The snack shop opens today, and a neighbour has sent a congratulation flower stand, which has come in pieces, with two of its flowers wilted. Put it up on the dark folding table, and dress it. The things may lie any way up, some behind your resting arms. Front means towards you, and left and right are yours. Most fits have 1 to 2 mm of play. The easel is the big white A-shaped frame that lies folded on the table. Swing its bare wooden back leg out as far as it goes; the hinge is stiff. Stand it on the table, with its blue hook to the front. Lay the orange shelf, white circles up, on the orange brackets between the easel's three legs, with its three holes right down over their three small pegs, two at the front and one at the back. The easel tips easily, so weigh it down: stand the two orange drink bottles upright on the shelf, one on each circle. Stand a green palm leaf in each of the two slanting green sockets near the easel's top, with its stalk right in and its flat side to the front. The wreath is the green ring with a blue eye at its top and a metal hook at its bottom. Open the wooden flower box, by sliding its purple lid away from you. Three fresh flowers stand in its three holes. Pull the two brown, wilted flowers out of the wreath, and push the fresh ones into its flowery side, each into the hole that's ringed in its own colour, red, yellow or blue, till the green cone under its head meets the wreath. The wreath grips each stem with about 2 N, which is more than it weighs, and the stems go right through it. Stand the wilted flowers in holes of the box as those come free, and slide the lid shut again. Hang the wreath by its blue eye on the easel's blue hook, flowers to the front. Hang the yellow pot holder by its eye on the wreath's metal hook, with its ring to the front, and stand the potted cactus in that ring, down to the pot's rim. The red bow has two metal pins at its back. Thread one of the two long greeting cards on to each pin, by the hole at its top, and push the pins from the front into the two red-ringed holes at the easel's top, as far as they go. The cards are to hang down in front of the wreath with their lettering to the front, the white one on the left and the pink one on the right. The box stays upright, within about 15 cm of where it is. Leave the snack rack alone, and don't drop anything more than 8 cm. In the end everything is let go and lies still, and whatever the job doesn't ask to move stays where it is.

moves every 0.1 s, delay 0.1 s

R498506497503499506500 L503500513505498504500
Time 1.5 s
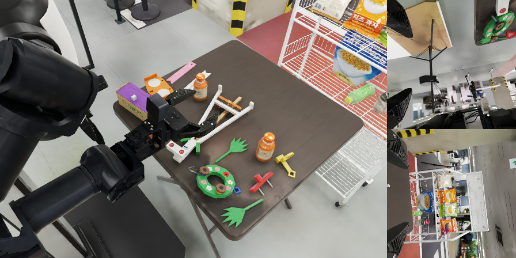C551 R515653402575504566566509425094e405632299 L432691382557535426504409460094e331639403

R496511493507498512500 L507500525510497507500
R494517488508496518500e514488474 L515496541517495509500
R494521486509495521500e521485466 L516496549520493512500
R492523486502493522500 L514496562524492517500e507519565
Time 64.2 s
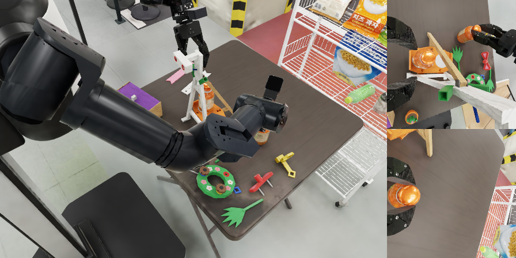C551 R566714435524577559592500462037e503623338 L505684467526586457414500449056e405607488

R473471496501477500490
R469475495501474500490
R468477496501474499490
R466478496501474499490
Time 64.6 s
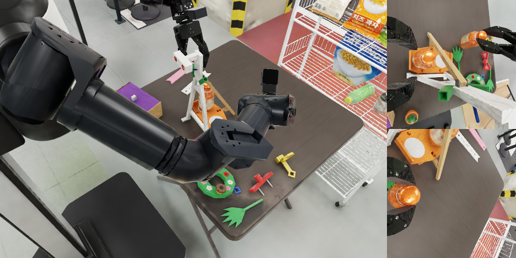C551 R555704432504577564600500494037e507617329 L505684467526586457414500449056e405607488

R463478499501473499490
R462479500501474499490
R462481501501475500490
R463482501501476500490
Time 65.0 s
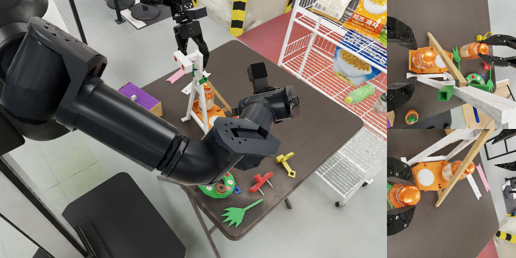C551 R540697429480577560595500531037e509612325 L505684467526586457414500449056e405607488

R471487510501483500490
R476492519501490500490
R481496522501495500490e498508513
R487498518e497509510
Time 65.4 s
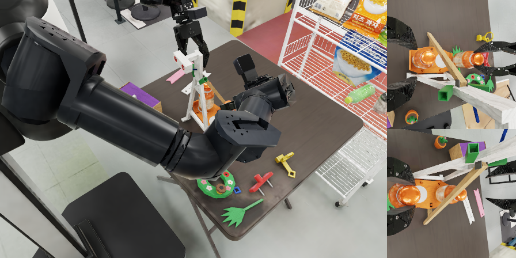C551 R529695433468577555586500550037e510612328 L505684467526586457414500449056e405607488

R494497511
R497497505
R499496503
R499497503
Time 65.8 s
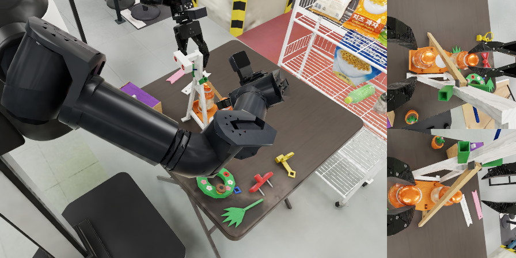C551 R527695436467577555586500551037e509614330 L505684467526586457414500449056e405607488

R500496503
R500496503
R500496503
R500496503
R500496503
R499497502
R499498502
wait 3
R498499502
R497498503
R495499508
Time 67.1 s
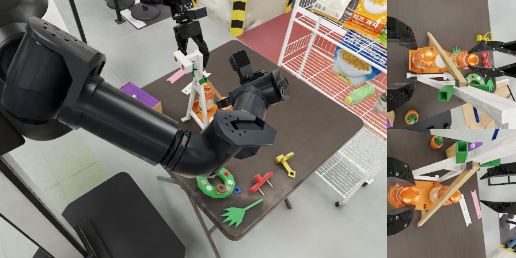C551 R526694436467577555586500551037e509614330 L505684467526586457414500449056e405607488

R493500512
R491500514
R492501512
R491502513
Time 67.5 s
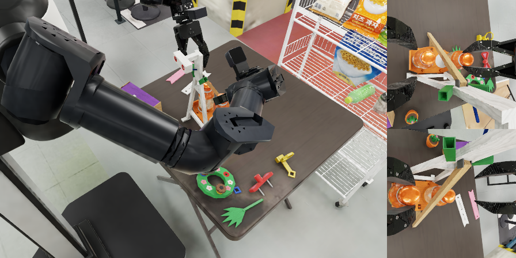C551 R524694441467577555586500551037e509614333 L505684467526586457414500449056e405607488

R491502514
R495508508
R499514502
R501517498
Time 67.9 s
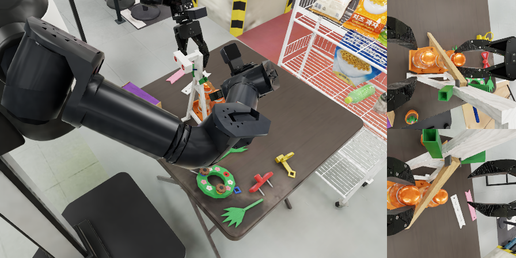C551 R521695446467576555586499552037e508616336 L505684467526586457414500449056e405607488

R499517498
R500510499
R500505499
hold
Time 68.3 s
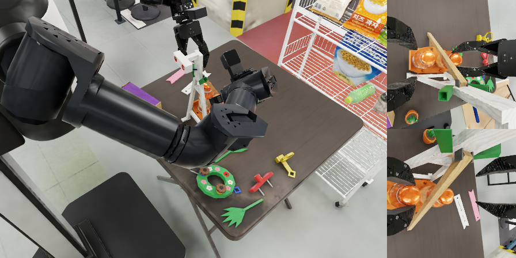C551 R521700445467577555586500551037e507618338 L505684467526586457414500449056e405607488

hold
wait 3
R499501499500500500520
R500500499500500500520
R500500499500500500518
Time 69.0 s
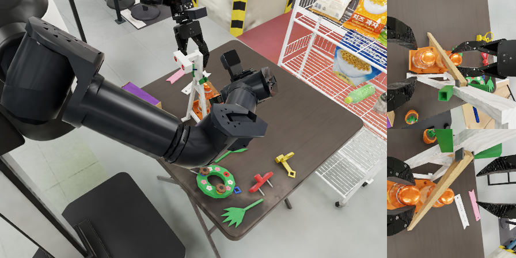C551 R521700445467577555586500551043e507618338 L505684467526586457414500449056e405607488

R501500498500500500509
R504493493 L487505501502507500480
R507487487 L475511502504513499480
R508480481 L460519506507520500483
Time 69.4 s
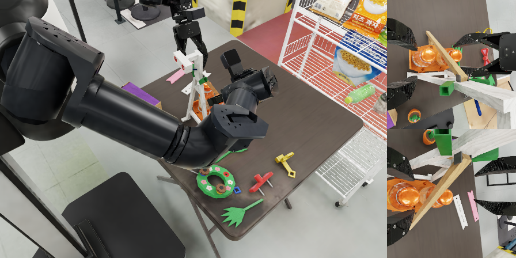C551 R522698444467576556586499552056e508617336 L502685467524587457411502455049e403607489

R504476479 L452522506508524500492
R502476478 L449523506508525500500
R500478480 L449523506508525500500
R499485484 L449523505508526501500
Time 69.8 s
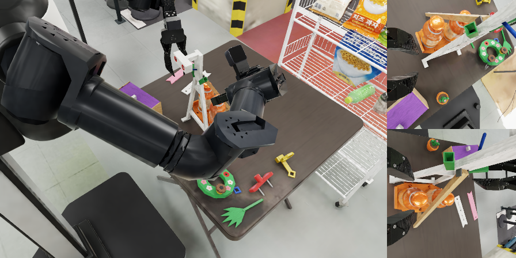C551 R523689436467576556586499551056e509612327 L484693469511591461401507488037e395606493

R499489489 L449523504508526501500
R499495494 L450522506508526500500
R501499496 L450522506508526500500
R501501498 L451521506508525500500e479503503
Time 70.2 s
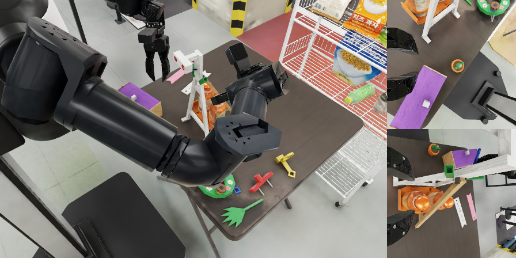C551 R523685433467576556586499552056e510609322 L464702471497595470404506527037e388606495

R501501498 L452521504508525500500e479504503
R501501498 L458518503506521500500
R501501498 L465515502505518500500
R501502498 L474511502504513500500
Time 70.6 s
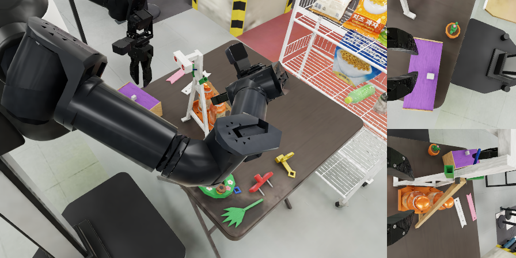C551 R523685433467576556586499552056e510609322 L446709473490598482418502557037e381606496

R501501498 L480509500503509500500
R501501498 L490505500501504500500
R500501498 L495502499
hold
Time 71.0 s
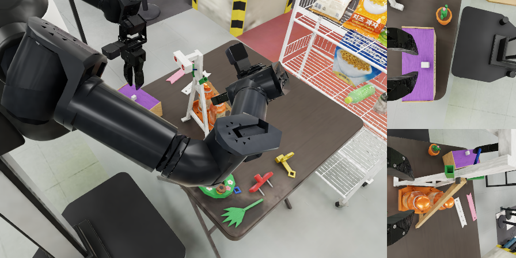C551 R523685433467576556586499552056e510609322 L440712474489599487424500565037e378606497

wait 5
L498510499
L496519497
L495523496
L497521496500501500500
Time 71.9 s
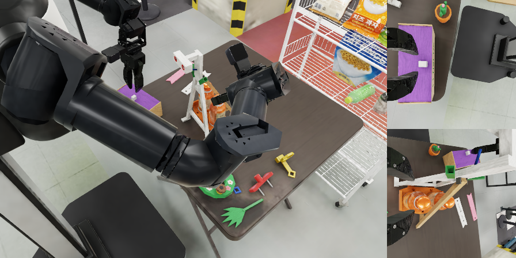C551 R523685432467577555586499551056e510609322 L439716473489598487424500565037e379607496

L498518497
L497515497
L498513498
L499512499
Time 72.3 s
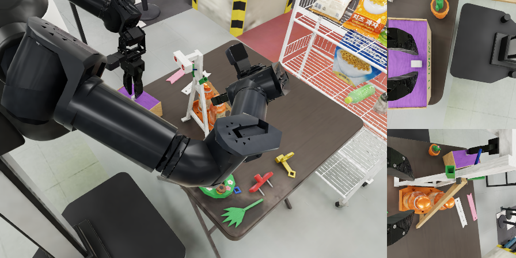C551 R523685432467577555586499551056e510609322 L438723472489598487425500566037e380610495

L500507499501501500464
L500503499501501500464
L501501499500500500471
L501501499500500500488
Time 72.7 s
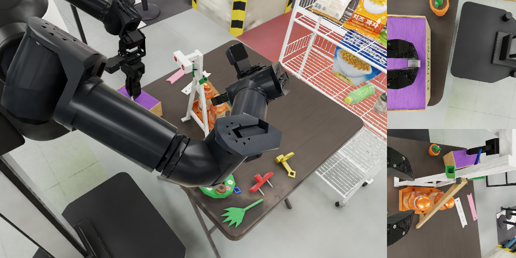C551 R523685432467577555586499551056e510609322 L438725472489599487425500566014e381611494

L501501499500500500487
L501501499500500500487
L501501499
L501501499
L501501499
L501501499
L507501506
L513500513
L518500519
L519500521
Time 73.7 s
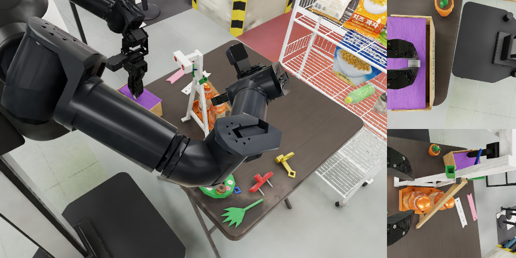C551 R523685432467577555586499551056e510609322 L441725475489598487425500566014e384611494

L519500521
L518500521
L515500517
L512500513
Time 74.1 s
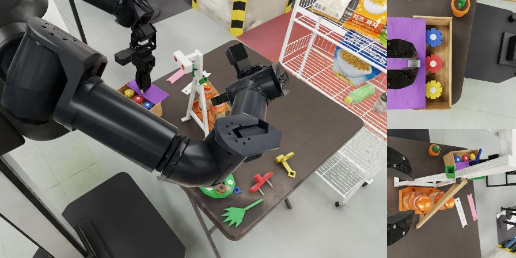C551 R523685432467577555586499551056e510609322 L447725483489598487425500566014e392611492

L507500507
L503500503
hold
hold
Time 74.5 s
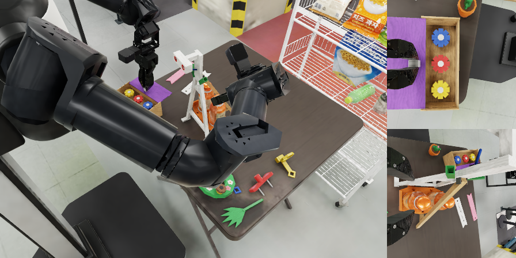C551 R523685432467577555586499551056e510609322 L449725485489599487425500566014e395611491

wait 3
L501500501500500500533
L501500501500500500533
L500499500500500500529
L500499499500500500515
R498505489501505505478 L501491500500501500505
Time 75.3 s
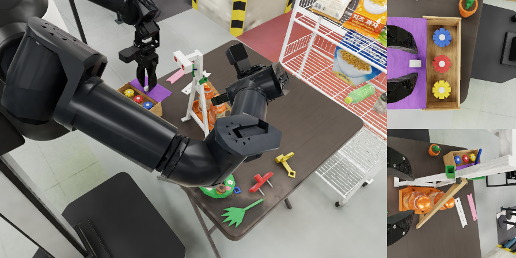C551 R523685432467577555586499551056e509609321 L450725486489599487424500566043e396611491

R496510478502510511478 L502483502
R495517463502515516482 L503478503
R494518458504518518493 L504477503
R494521453503519519500 L503482502
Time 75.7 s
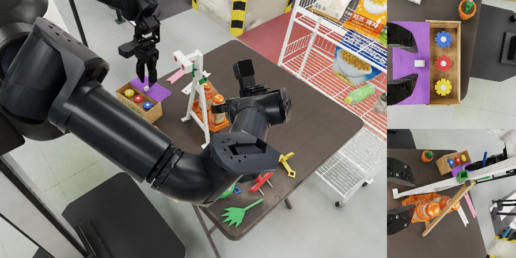C551 R521689423464568564592514537036e506610312 L450719487488599488425499566045e394608492

R492521453503519520500 L503485502
R494521453504519519500 L500492500
R494523452503519519500 L500497500
R493523453503519519500
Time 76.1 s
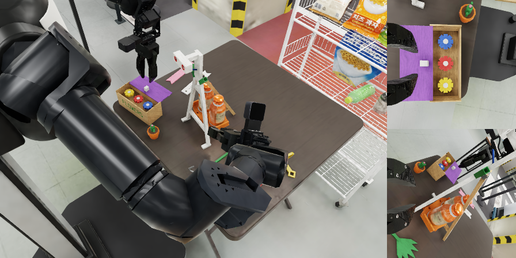C551 R518696405466553578591539513035e499609299 L451714488489599488425500566045e393606494

R493523453503519519500
R493524456503519520500
R494524459503519520500
R494524465503519519500
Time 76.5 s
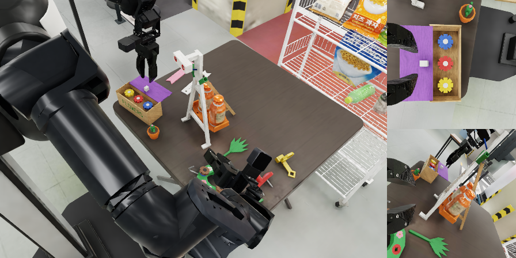C551 R516704388476539589577564492035e493611292 L451714488489599488425500566045e393606494

R494525469503518519500
R494525474504518520500e479522497
R496525476504519520500e478523498
R497524479504520519500
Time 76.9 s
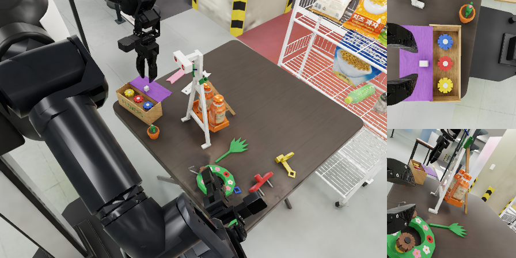C551 R513713376492529595551583479035e486618290 L451714487489599487425500566045e393606494

R498524480503519519500
R497524482504519520500
R498523482504519519500
R497524482503518519500
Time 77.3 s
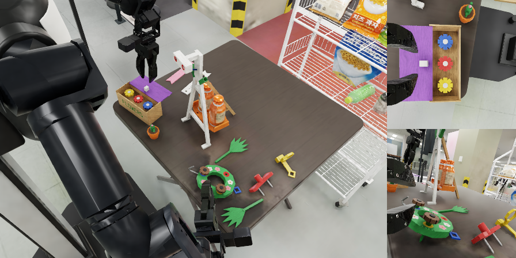C551 R513722369512523597518595475035e478626291 L451714487489599487425500566045e393606494

R497523482503518519500
R498520485503516516500
R498517487503514514500
R500512491502510510500
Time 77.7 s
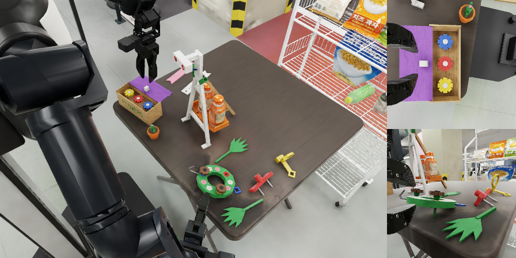C551 R511730363529524593487597479035e473632294 L451714487489599487425500566045e393606494

R500509493501507506500
R501504497501504503500
hold
hold
